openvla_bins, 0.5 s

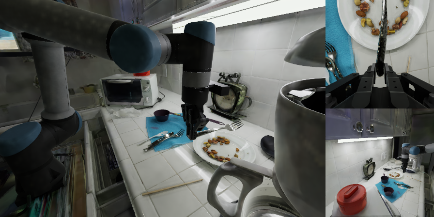R 92 77 446, 0 93 38, 28 36 -89, 14. Camera 356, -5 -92 -39

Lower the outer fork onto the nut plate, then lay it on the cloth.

34 114 219 128 130 126 0
